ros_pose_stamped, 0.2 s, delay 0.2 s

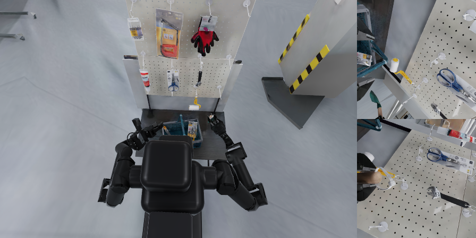R 455 -242 384, 89 46 -4, 44 -82 38, 19. L 409 109 348, 76 -58 -28, -32 -72 62, 60. Camera -191 -6 1475, 50 -1 -87, 1 -100 2
right_pose: {position: {x: 0.4552, y: -0.2418, z: 0.3835}, orientation: {x: -0.654, y: -0.302, z: -0.693, w: 0.031}}
right_gripper: {position: 0.0188}
left_pose: {position: {x: 0.4087, y: 0.1093, z: 0.3481}, orientation: {x: 0.800, y: 0.022, z: 0.467, w: 0.377}}
left_gripper: {position: 0.0602}

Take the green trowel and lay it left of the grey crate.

right_pose: {position: {x: 0.4213, y: -0.1952, z: 0.3895}, orientation: {x: -0.572, y: -0.354, z: -0.740, w: 0.017}}
right_gripper: {position: 0.0000}
left_pose: {position: {x: 0.4004, y: 0.0992, z: 0.3843}, orientation: {x: 0.812, y: 0.058, z: 0.407, w: 0.414}}
left_gripper: {position: 0.0597}
